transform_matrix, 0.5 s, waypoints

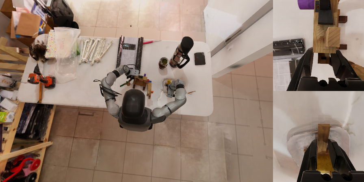R 258 -275 26, -3 0 -100, 22 98 0, 20. L 325 50 85, -4 -51 -86, -99 12 -2, 32. Camera -8 -13 1044, 21 3 -98, 12 -99 -1
right matrix: -0.975 0.218 -0.028 0.258 0.218 0.976 0.003 -0.275 0.028 -0.003 -1.000 0.026; gripper: 0.020
left matrix: -0.110 -0.993 -0.041 0.325 -0.851 0.115 -0.513 0.050 0.514 -0.021 -0.858 0.085; gripper: 0.032

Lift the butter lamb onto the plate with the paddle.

right matrix: -0.976 0.214 -0.038 0.258 0.214 0.977 -0.003 -0.275 0.037 -0.011 -0.999 0.026; gripper: 0.034
left matrix: -0.108 -0.993 -0.037 0.325 -0.856 0.112 -0.505 0.050 0.505 -0.023 -0.863 0.085; gripper: 0.017
